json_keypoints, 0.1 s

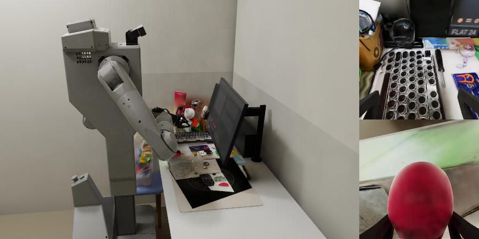R 300 -12 51, 16 -3 -99, 19 98 0, 58. L 440 235 131, 92 -3 -38, -2 -100 2, 89. Camera 113 -1745 893, 13 93 -34, 99 -14 0
{"right": {"points": [281.4, -7.4, 169.0, 292.9, -50.1, 50.8, 307.6, 27.0, 50.4]}, "left": {"points": [329.4, 238.1, 177.3, 439.2, 180.4, 132.5, 441.3, 289.5, 130.0]}}

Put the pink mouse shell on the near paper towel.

{"right": {"points": [293.5, -35.1, 171.7, 298.6, -76.4, 53.5, 323.7, -8.6, 53.0]}, "left": {"points": [329.4, 238.1, 177.3, 439.2, 180.1, 132.5, 441.3, 289.9, 130.0]}}
